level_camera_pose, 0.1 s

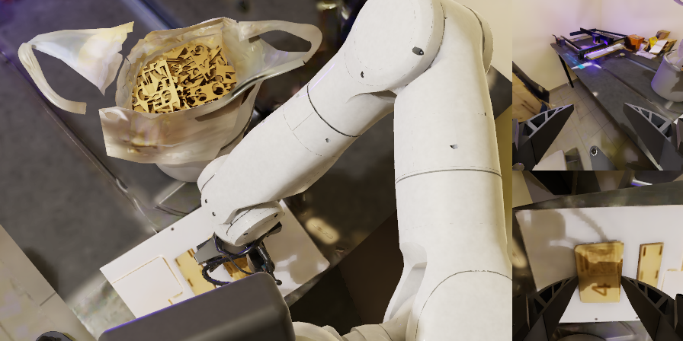R -7 1085 284, 0 100 0, -85 -1 -53, 66. L -426 893 227, -10 57 81, 99 2 11, 90. Camera 1106, 2 93 36, 100 -2 0
R498771321500600500415499447066 L393723307490557581599502511090

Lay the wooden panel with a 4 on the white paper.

R498772321500600500415499447053
